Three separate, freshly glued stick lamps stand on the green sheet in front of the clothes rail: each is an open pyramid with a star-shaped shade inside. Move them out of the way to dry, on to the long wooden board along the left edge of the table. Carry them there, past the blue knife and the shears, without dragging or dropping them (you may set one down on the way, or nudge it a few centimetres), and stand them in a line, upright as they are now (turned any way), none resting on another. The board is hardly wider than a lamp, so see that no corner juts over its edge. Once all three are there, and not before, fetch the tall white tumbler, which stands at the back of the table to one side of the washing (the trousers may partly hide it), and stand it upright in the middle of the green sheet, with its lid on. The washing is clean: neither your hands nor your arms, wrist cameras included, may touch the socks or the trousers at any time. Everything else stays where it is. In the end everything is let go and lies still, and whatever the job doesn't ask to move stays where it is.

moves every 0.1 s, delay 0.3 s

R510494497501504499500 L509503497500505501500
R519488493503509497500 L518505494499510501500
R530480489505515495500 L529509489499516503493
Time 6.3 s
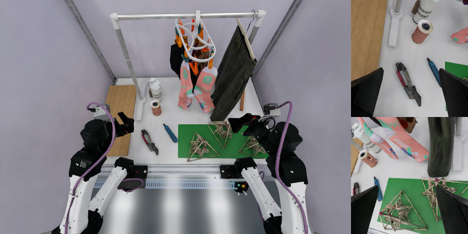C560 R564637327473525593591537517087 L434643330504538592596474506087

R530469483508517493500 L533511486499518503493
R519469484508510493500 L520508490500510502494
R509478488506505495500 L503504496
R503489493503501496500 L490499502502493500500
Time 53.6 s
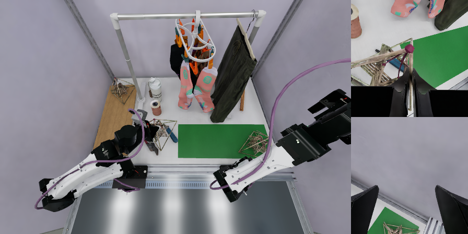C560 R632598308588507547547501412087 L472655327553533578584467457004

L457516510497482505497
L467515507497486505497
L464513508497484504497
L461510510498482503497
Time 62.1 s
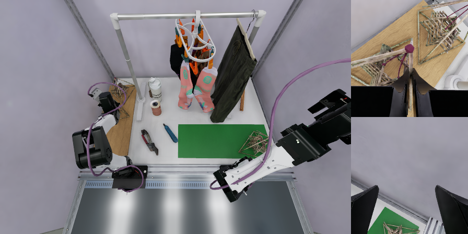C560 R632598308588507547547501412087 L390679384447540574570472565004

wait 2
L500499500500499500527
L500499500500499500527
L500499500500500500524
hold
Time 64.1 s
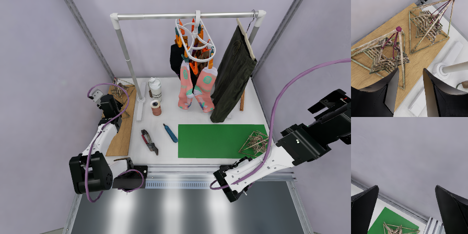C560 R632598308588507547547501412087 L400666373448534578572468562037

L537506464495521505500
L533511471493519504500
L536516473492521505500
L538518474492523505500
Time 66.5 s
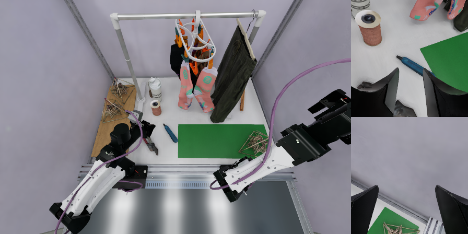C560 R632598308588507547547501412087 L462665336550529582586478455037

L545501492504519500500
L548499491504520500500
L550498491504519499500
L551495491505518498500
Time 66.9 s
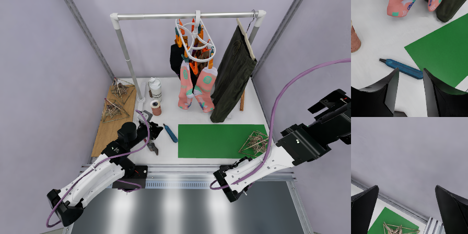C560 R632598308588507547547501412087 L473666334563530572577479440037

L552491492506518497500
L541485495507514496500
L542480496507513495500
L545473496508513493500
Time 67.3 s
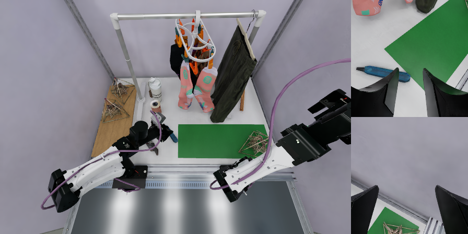C560 R632598308588507547547501412087 L487670330574533558566479428037

L553475494508515493500
L543480495507513494500
L543482495506512495500
L545480494506512494500
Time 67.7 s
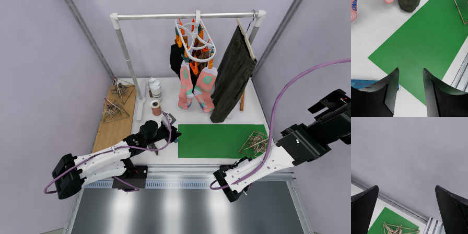C560 R632598308588507547547501412087 L501673328581533547555480419037

L553480492506513494500
L544483493506512495500
L542485493505511495500
L544483493505511495500
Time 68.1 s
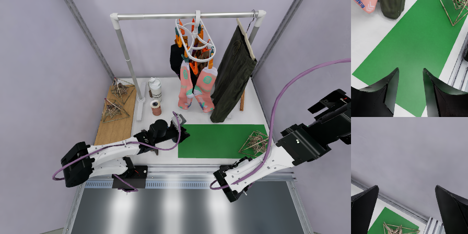C560 R632598308588507547547501412087 L513673326586532539546481413037

L551483492505512495500
L543486492505510495500
L542487492505510496500
L543488491505510496500
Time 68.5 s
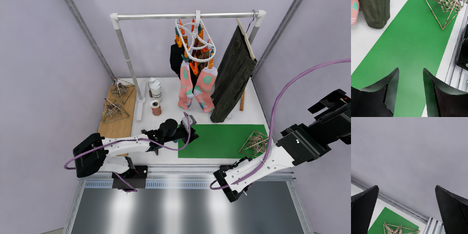C560 R632598308588507547547501412087 L525672324590531532538482409037

L551486491505511495500
L543488491504509496500
L541490491504509496500
L542490491504509496500
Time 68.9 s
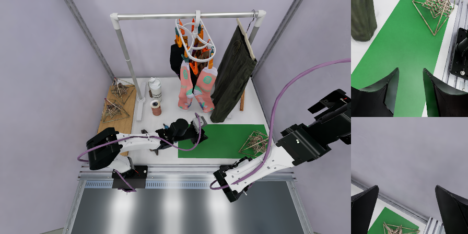C560 R632598308588507547547501412087 L537672322592529525531483406037

L550488490504510496500
L542491490503509497500
L541493489503509497500
L541494489503508498500
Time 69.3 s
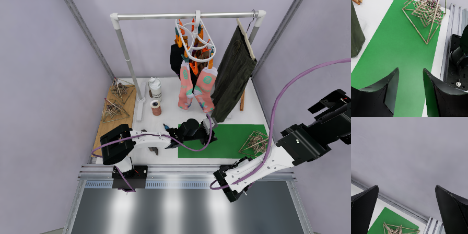C560 R632598308588507547547501412087 L549672320594528519524484404037

L548495490503509498500
L539498490503508499500
L537503490502508500500
L537505490502507501500
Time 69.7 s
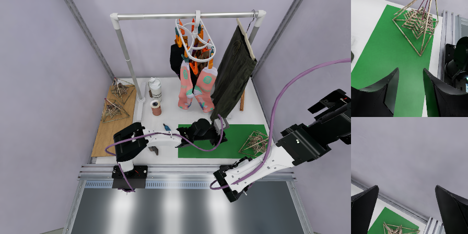C560 R632598308588507547547501412087 L562671318596524514518485403037

L545504490502507501500
L535505490502506501500
L534509490501506502500
L533510492501505503500
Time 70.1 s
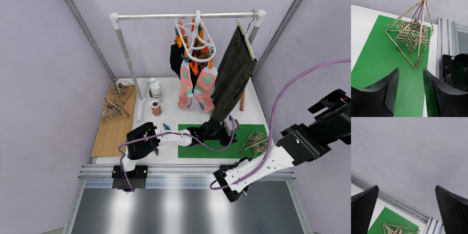C560 R632598308588507547547501412087 L573671317597523510514485402037

L537507494501505502500
L533509493501505502500
L525512493501504503500
L521510494501504503500
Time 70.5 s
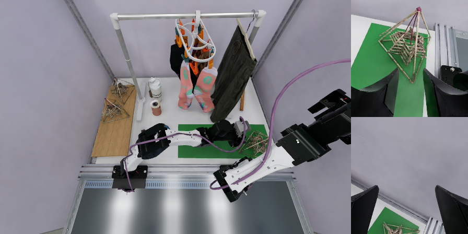C560 R632598308588507547547501412087 L584673315597522507511486402037

L517508495501503503500
L515506495501503502500
L512506495501503502500
L511506495501503502500
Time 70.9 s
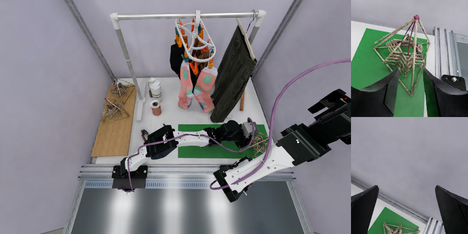C560 R632598308588507547547501412087 L594675315597522506509486401037

L511506495501503502500
L511506495502502502500
L510505495502502502500
L507504494501502502500
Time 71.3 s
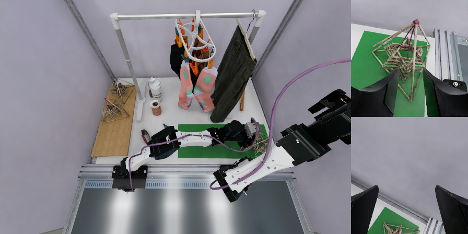C560 R632598308588507547547501412087 L598676315597522505508486401037

L504503495501502502500
L502503497
L502502498
L502502498
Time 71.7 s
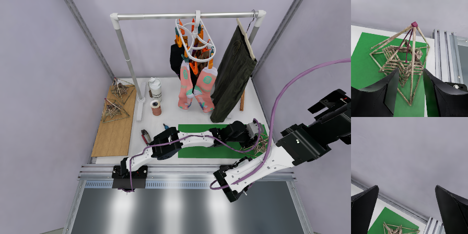C560 R632598308588507547547501412087 L600677314597522504508486401037

L502501498
L502502498
L502502498
L501503498
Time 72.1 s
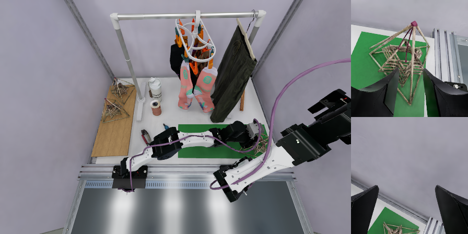C560 R632598308588507547547501412087 L600677314597523504508486401037

L500502498
L500500498
L500499498
hold
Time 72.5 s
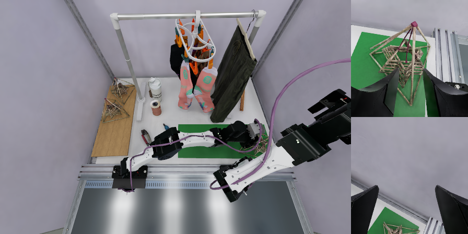C560 R632598308588507547547501412087 L601677314597524504507487401037

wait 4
L509499499501500499495
L517499498501500499495
L522500497
L514505497
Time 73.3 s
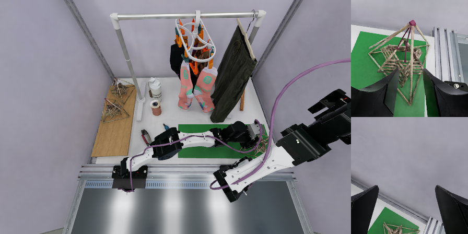C560 R632598308588507547547501412087 L601678314597524503507487401037

L509511499501499503491
L507511503501499504491
L510506505501498502493
L509507505
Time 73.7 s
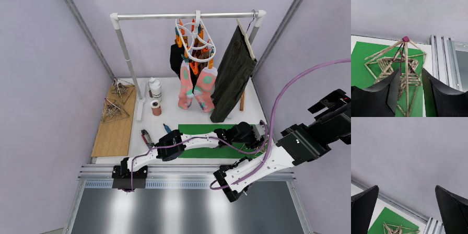C560 R632598308588507547547501412087 L607677312598521502504488401032

L507509505500498502500
L507510503500498502500
L508509503
L506507503
